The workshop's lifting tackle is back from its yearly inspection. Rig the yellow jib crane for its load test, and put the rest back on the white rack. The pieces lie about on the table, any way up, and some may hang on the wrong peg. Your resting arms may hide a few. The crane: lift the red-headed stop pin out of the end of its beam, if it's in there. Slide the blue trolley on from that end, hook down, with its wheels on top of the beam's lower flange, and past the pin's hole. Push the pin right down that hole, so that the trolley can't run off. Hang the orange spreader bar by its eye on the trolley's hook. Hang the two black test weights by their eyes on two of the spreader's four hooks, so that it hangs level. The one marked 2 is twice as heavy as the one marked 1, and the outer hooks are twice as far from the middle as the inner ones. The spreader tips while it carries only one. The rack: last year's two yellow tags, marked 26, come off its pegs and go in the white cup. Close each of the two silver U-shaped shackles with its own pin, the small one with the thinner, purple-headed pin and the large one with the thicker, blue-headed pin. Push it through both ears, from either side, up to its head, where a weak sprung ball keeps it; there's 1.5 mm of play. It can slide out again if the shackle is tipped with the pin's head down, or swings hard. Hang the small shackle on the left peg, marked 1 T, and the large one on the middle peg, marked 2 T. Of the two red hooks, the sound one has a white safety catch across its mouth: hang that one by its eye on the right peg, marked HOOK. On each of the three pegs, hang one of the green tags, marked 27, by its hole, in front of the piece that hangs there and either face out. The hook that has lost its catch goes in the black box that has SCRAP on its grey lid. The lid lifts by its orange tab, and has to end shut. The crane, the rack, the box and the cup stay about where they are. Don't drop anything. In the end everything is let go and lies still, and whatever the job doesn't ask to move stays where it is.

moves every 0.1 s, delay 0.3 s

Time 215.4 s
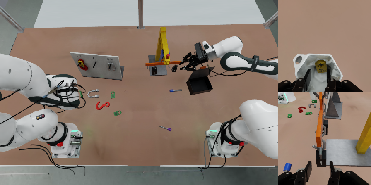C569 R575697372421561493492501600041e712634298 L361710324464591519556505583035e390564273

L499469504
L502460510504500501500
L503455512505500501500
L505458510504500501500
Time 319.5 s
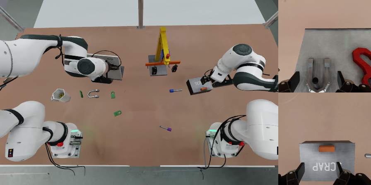C569 R622703342503600501402503482068e707598269 L453691370506585553401500512077e380564277

L499498501
L499498500
L499498500
L499498500
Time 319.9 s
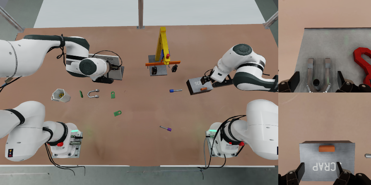C569 R622703342503600501402503482068e707598269 L453692371505584553401499512077e382564278

L499498500
L499498500
L499498500
hold
L499498500500500499460
L499498500500500499460
L499496500500500499460
L499494501500500499460
L499492501500500499460
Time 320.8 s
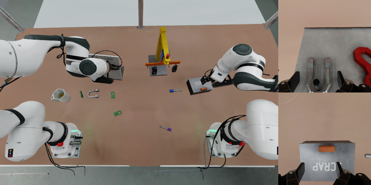C569 R622703342503600501402503482068e707598269 L454692371506584554401499512069e382564278

L499491501500500499460
L499488501500500499460
L499486502
L499485502
